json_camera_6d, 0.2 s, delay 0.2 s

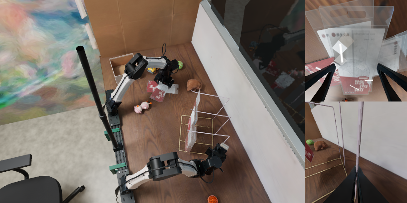R 385 242 1133, 60 -58 55, 79 53 -31, 3. L 82 -120 1511, -2 54 84, 88 41 -25, 91. Camera 1240, 0 -52 -85
{"right": {"position": [0.385, 0.242, 1.133], "rotation": [0.110, -0.618, -0.778, 0.789, 0.530, -0.310], "gripper": 0.003}, "left": {"position": [0.082, -0.120, 1.511], "rotation": [0.478, -0.736, 0.479, 0.878, 0.411, -0.245], "gripper": 0.091}}

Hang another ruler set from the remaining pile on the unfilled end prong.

{"right": {"position": [0.385, 0.242, 1.133], "rotation": [0.109, -0.618, -0.778, 0.789, 0.530, -0.310], "gripper": 0.000}, "left": {"position": [0.082, -0.129, 1.498], "rotation": [0.485, -0.733, 0.476, 0.874, 0.415, -0.252], "gripper": 0.073}}
